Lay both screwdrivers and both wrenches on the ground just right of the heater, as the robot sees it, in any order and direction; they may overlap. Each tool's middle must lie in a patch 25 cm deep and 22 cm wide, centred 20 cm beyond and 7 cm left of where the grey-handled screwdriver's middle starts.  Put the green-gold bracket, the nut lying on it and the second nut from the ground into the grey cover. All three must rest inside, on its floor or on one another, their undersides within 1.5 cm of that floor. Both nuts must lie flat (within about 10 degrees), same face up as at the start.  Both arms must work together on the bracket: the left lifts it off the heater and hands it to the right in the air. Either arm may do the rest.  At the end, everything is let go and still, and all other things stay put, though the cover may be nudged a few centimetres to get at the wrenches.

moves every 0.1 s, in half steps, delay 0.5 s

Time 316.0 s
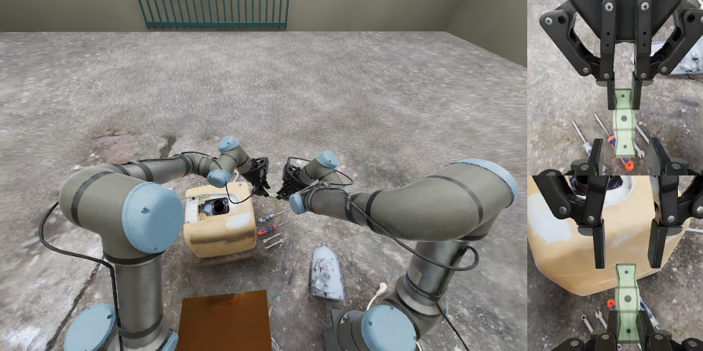C549 R525706396446584508514500599021 L513700397554584492486499401042

R512516503
R549560511499500497490
R603624514
R657680505499500495490
R696716479
R715730443
R641650451
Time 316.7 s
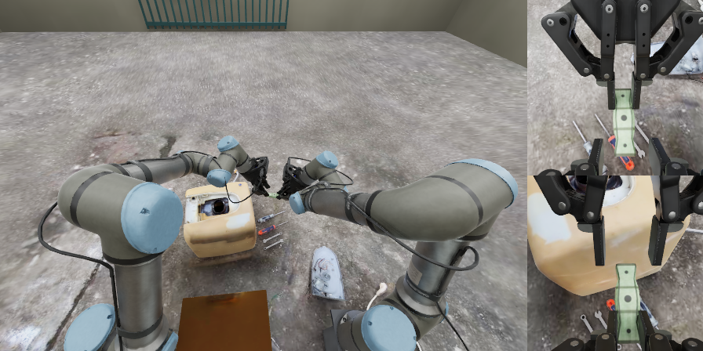C549 R530711397446584508514499599021 L513700397554584492486499401042

R634642426
R640646397
R672682351498502503490
R630642354
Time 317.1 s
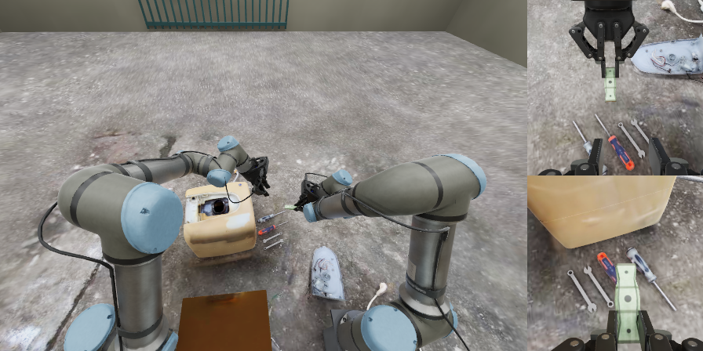C549 R560744395448585508514499599021 L513700397554584492486499401042

R590602375
R551560414499500502490
R520526458
R505508487
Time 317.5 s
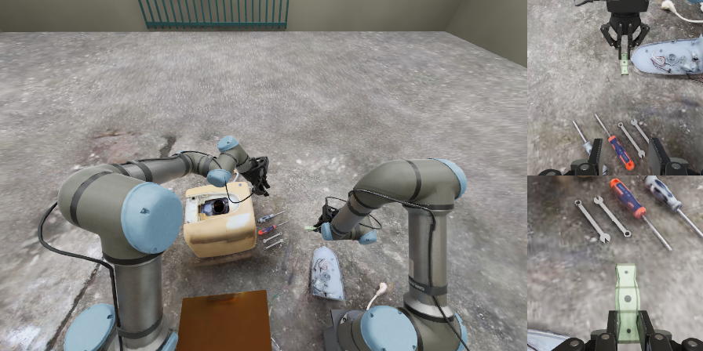C549 R587772377448585508514499599021 L513700397554584492486499401042

R500502496
R500502496
R500502496
R500502496
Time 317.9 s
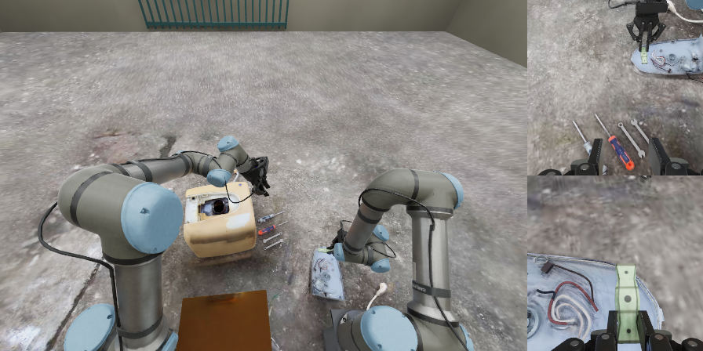C549 R599786360446584508515500599021 L513700397554584492486499401042

R499502497
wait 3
R500510500
R500520500
R501528503
R501528503
R502528504
R502528504
R502520504
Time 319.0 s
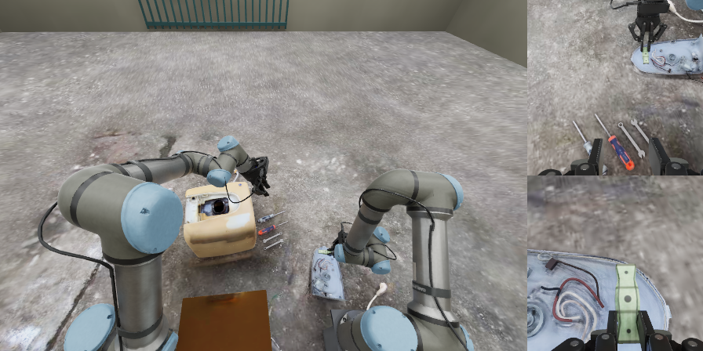C549 R599788360446584508515501599021 L513700397554584492486499401042

R501512503
R501506503
R501506503
R501504503
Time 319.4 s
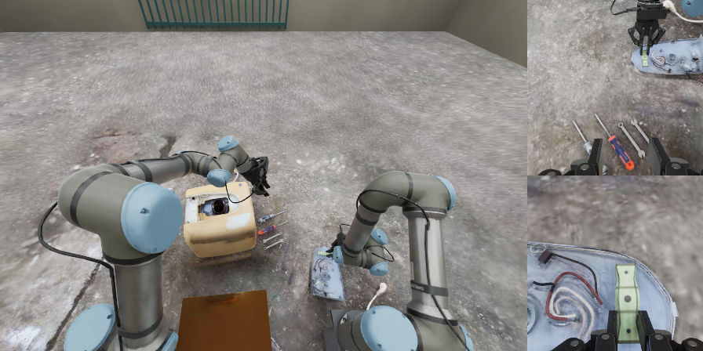C549 R599793360446584508515501599021 L513700397554584492486499401042

R501502503
R500500504502502501514
R500498504502502501509
R501498503500502500509
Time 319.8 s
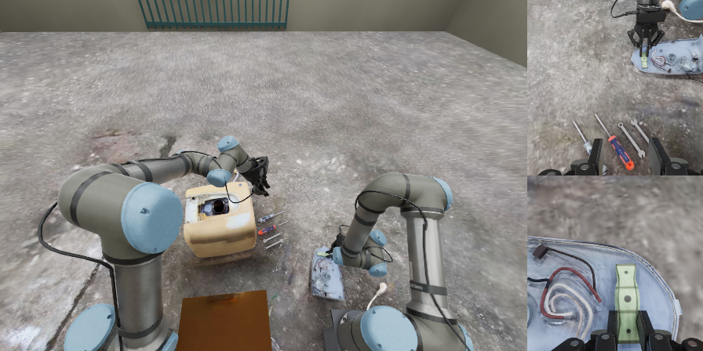C549 R599795360446584508515501599021 L513700397554584492486499401042

hold
R502488501
R499476502
R500474500
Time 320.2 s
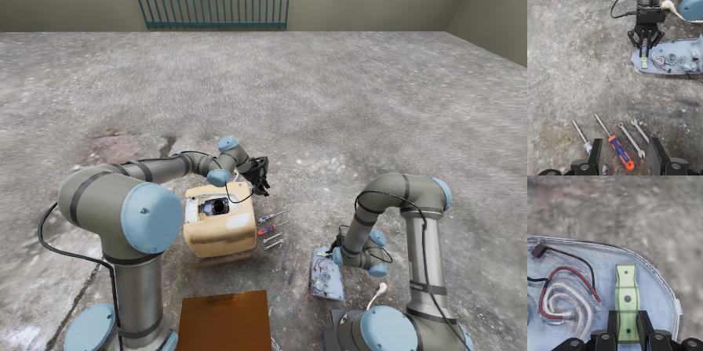C549 R599795360446584508515500599029 L513700397554584492486499401042

R500474500500500500515
R500472500500500500515
R498474499500500500515
R498474499
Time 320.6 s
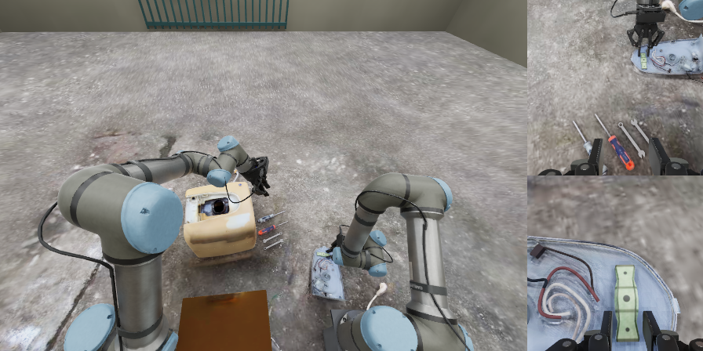C549 R599793360446584508516500599030 L513700397554584492486499401042

R498472499
R500474500
R500474500
R500472500
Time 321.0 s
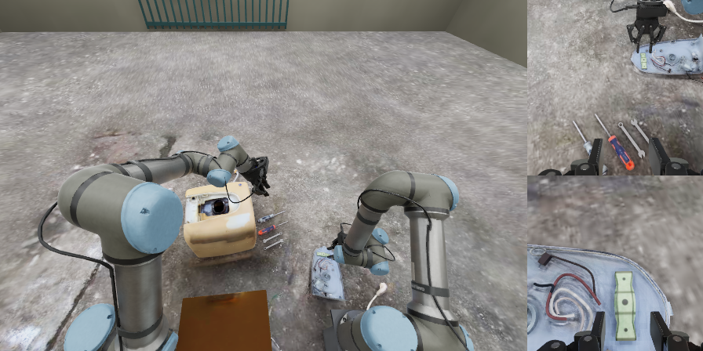C549 R599789360446584508516500599045 L513700397554584492486499401042

R498474499
R499474497
R499472497
R500474500
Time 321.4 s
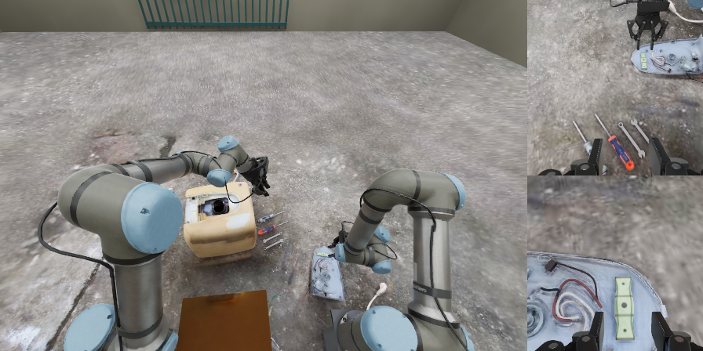C549 R599784360446584508516500599045 L513700397554584492486499401042

R500486500
hold
hold
hold
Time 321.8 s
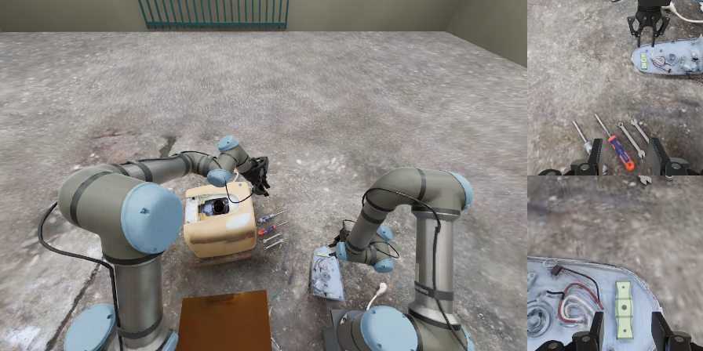C549 R599779360446584508516500599045 L513700397554584492486499401042

hold
hold
hold
hold
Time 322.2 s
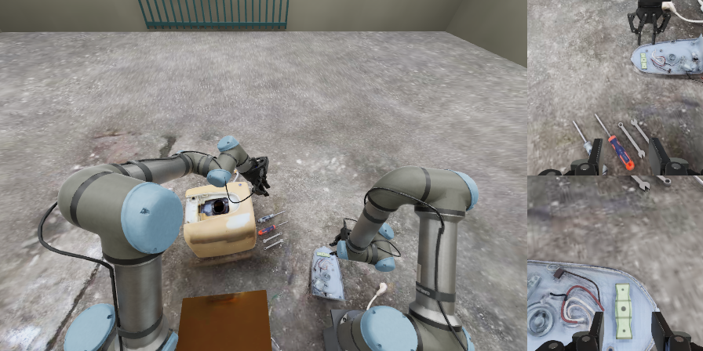C549 R599778360446584508516500599045 L513700397554584492486499401042

hold
hold
hold
hold
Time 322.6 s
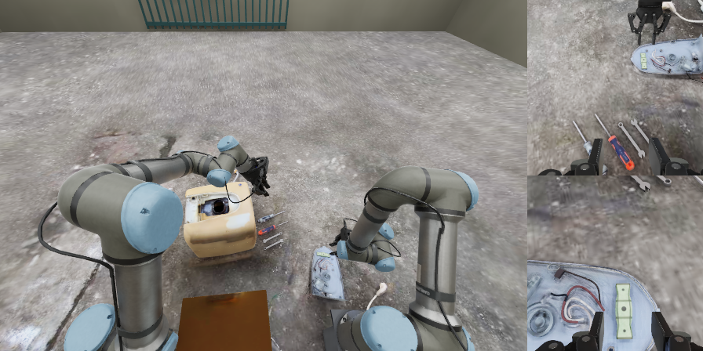C549 R599777360446584508516500599045 L513700397554584492486499401042

hold
hold
hold
hold
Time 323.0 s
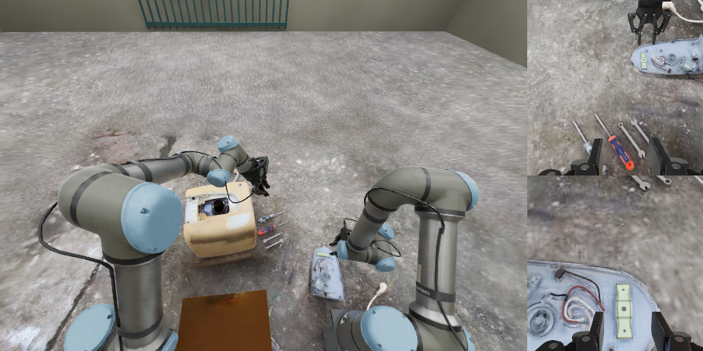C549 R599777360446584508516500599045 L513700397554584492486499401042

done
